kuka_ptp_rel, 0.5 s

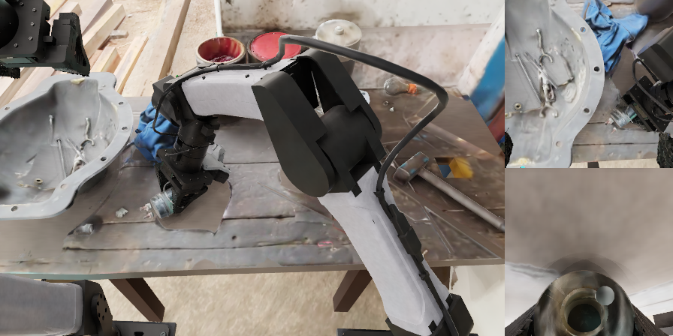R joints 47 136 108 -59 -30 97, 258 167 26, -33 37 -87, -77 -64 2, 45. L joints 13 76 98 -85 7 9, 269 273 318, 47 -1 -88, 2 -100 3, 94. Camera -90 -7 567, 62 3 -78, 4 -100 -1

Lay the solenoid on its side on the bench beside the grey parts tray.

R: PTP_REL {A1 0.04, A2 0.01, A3 0.17, A4 -0.16, A5 0.01, A6 0.05}
R: GRIP(0.0)
